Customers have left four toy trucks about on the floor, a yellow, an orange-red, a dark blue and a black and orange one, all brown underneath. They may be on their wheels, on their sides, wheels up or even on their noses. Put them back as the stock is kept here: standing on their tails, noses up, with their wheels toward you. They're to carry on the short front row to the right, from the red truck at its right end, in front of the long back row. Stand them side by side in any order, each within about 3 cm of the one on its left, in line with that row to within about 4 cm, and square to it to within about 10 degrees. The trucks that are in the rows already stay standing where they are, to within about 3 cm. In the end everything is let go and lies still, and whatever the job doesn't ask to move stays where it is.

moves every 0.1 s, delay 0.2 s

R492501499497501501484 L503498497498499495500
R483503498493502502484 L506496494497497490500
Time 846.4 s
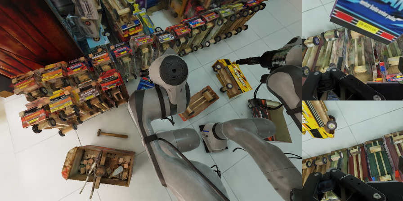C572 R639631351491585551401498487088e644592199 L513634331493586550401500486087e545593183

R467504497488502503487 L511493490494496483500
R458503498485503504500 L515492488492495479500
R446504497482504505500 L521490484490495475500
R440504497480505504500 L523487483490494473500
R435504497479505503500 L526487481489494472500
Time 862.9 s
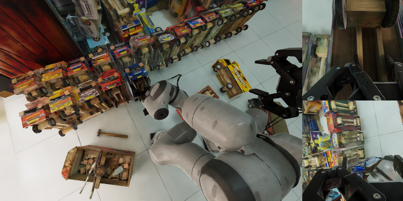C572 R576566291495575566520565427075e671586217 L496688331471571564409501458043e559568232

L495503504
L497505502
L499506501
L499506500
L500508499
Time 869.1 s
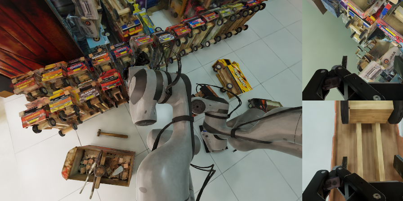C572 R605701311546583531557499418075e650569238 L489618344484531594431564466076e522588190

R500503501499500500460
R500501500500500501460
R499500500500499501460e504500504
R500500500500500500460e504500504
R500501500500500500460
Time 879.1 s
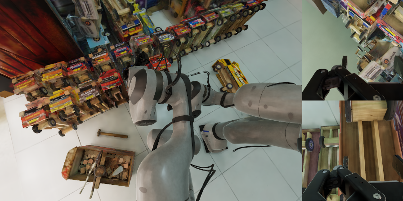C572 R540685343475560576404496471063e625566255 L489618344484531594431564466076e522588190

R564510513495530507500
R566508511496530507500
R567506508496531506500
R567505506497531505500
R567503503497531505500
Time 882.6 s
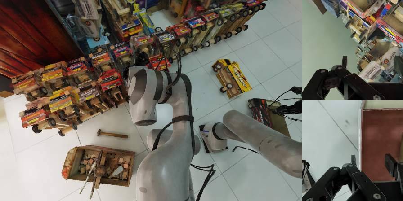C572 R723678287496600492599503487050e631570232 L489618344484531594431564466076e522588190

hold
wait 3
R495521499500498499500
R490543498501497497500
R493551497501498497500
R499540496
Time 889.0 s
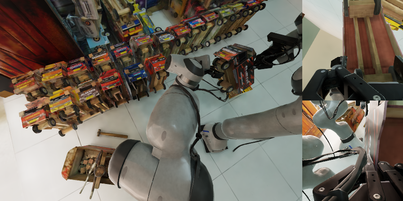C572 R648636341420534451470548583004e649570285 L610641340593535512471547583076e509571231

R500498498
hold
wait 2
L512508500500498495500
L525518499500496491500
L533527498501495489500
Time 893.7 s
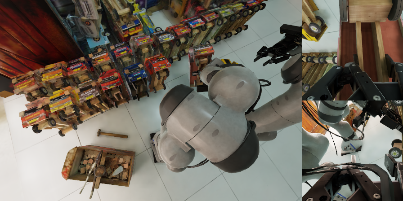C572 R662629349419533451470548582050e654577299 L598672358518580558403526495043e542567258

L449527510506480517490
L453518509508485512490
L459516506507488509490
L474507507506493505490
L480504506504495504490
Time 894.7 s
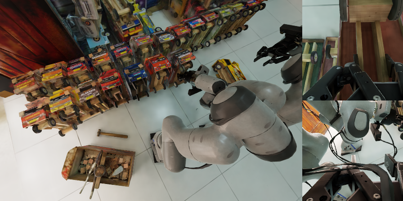C572 R662629349419533451470548582050e654577299 L570687363473572564408501460043e573574259

L498497502
L499498501
hold
hold
hold
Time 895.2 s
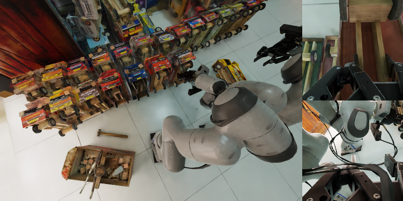C572 R662629349419533451470548582050e654577299 L569687363472572564408501460043e574574259

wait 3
L497500502
L495500504501501501490
L493501505
L495502503501501501490
L496501502e514506488
L496500504502501501490e518507485
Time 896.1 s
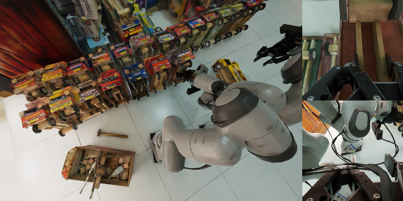C572 R662629349419533451470548582050e654577299 L567687365472571565408499461043e575575258

L496501504
L495502502
L495505502e512506492
L499506502e518510489
L501506500
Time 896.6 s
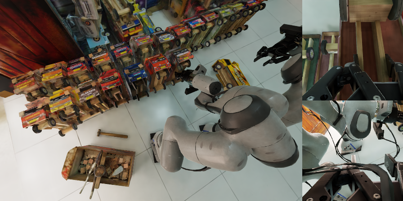C572 R662629349419533451470548582050e654577299 L565687366472569566408499461043e581577254

L501506498
L498506499
L498506500e511508493
L499508500e516511491
L501509499
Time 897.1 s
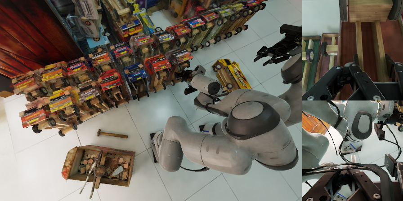C572 R662629349419533451470548582050e654577299 L565689367472569567408499462043e586581251

L500500500500500500490
L500500500500500500490
hold
hold
hold
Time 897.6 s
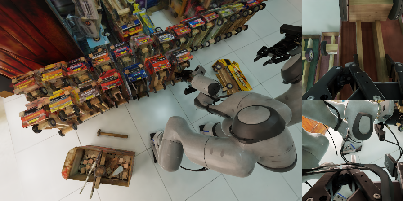C572 R662629349419533451470548582050e654577299 L565689367471567568408499461043e590583249

hold
hold
L500501499500500500532
L500500499500500500532
L500500499500500500532
L500501499500500500525
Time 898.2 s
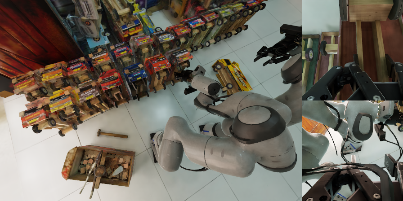C572 R662629349419533451470548582050e654577299 L565689367470567568408499461051e589583249

L503495493499500500516
L506488486500500500507
L510479478e464475498
L510477475
R504503502498502500500 L513492484498502495500
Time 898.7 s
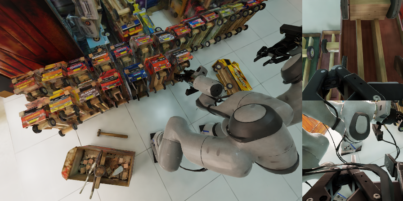C572 R662629349419533451470548582050e654577299 L567684363470567568408499461076e584579248

R508506503496504499500 L515508495497503490500
R515513507494508499500 L520517504495506485500e498499489
R518516509492510500500 L529516503495508483500e502501481
R522519512491512500500 L537507503496510481500
R524520513491513500500 L533503503496510483500
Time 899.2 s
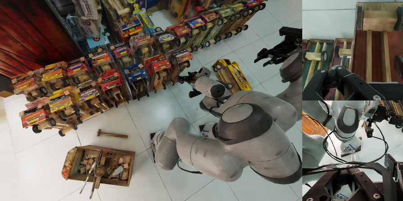C572 R668634351416531456478556580050e657580303 L578687359490575565407516468076e572572247

R532527518488518500500 L539496502494512480500
R539534521484522501500 L547490503493514478500e463485504
R544541524483525503500 L545484503494515479500e474491494
R543541524484525504500 L540482500495514482500
R540539525484524505500 L537480495496513485500
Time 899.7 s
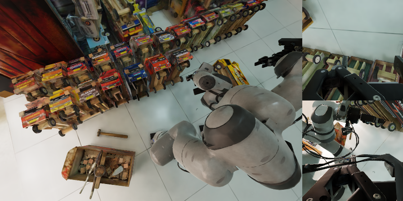C572 R686651359404522481503575567050e669592311 L600684362533577555413547486076e563569244

R540540524483524506500 L534480499496512487500e509504485
R538546522483524508500 L527482500496511488500e514505488
R536548521483523509500 L528482498497511489500
R532549518482521511500 L526484496497510490500
R530551516482520512500 L523484499497510490500e505501503
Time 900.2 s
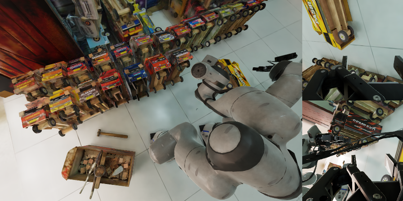C572 R706674369402510518516592535050e685611315 L618674360561569540425566500076e565569238

R522548510483516512500 L518487498498508492500e512504500
R515542506485512511500 L515491497499507494500
R508528504489507508500 L512494497499504497500
R505520503493505506500 L508495500499503497500e507503501
R502508501497502503500 L502498501e510504498
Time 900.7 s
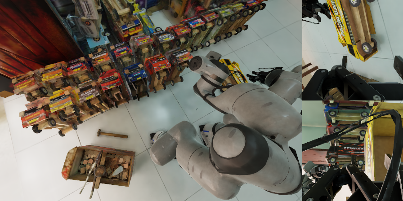C572 R716698373409501541503600504050e694625314 L628667358574561528435575507076e567570238

R502502501
R501499502
hold
hold
hold
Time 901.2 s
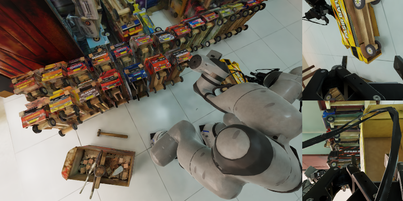C572 R716700373409500542500600501050e694626315 L628667358575561527436576507076e569571238

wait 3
R482498502501500499500
R464497504503499497500
R455498509502498497500
R462500513
R478501509
R486501505
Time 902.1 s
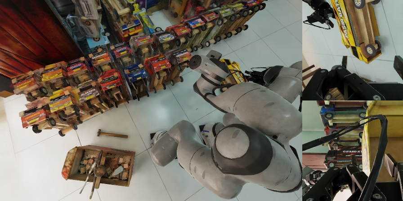C572 R701699377409501541503600503050e688619318 L628667358575561527436576507076e569571238

R492499503
R494500503
R497500501500500500460
R499500500500501500460
R499500500500501500460
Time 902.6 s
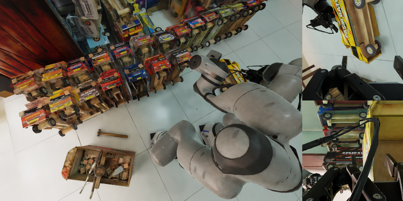C572 R697699379409501541502600503046e684617319 L628667359575561527436576507076e569571238

R500500500500500500463
R499500500500500500472
R500500500500499499481
R500500500500500499491
hold
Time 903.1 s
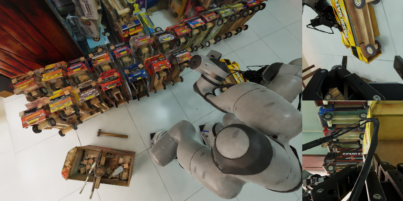C572 R697699379409500542502600503004e684616319 L628667359575561527436576507076e569571238

R500494500
R500487499
R500473499
R499463499
R499460499
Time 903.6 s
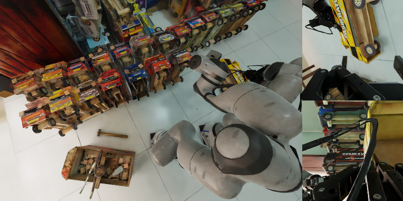C572 R697695379409502542503600503004e683613318 L628667359575561527436576507076e569571238

R499462499
R499478499
R499491499
hold
hold
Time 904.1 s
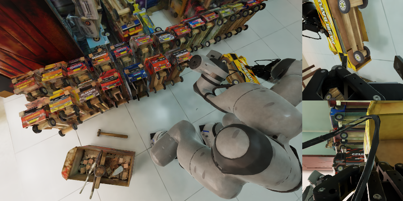C572 R697682379409502542503600503004e680604315 L628667359575561527436576507076e569571238

R500496500
R501496500
hold
hold
hold
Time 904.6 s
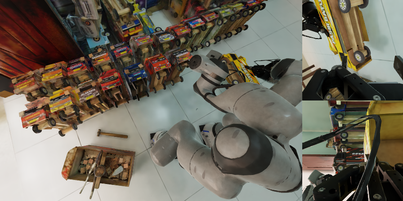C572 R697682379409501542503600503004e680604315 L628667359575561527436576507076e569571238

hold
R490495500501496504496 L497497499
R480490500503493507496 L495494497
R464485500505487512496 L490490494
R456483500506484514496 L488488491e518512474
R445478498507480517496 L485486489e521515472
R442478499507480518496 L483486488
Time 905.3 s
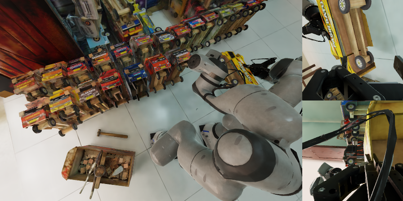C572 R683674379405483527485598509004e679607317 L625664357575560527436577507076e571572234

R439476497508479519496 L482486489499501499500
R441476497509479519496 L482485490e509509485
R450478497509481516496 L482485493498501498500e514511489
R459479498508484514496 L484488493498501499500
R474485498506489510496 L489492495
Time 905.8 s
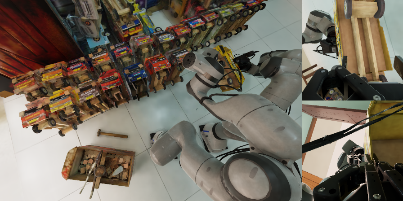C572 R652661378414451487450586510004e674612324 L616656353576559526437578507076e576577226

R483489497505493507496 L490493498498501499500e504503500
R494497499503497503496 L496496498e507504499
L498499499
R502503500
R501503499
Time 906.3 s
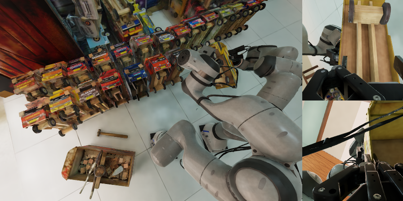C572 R644655377422444474440579510004e670614327 L613654353578559523439579506076e580579224

hold
hold
hold
hold
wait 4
L514514506500502500500
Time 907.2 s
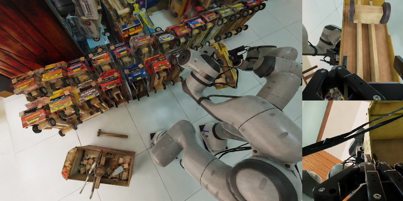C572 R644656377422443474440579510004e670615327 L613654352577559523438579506076e580579226

L527528513500505501500
L533531517500503500500
L528522516
L520514507
L518512504
L509506505
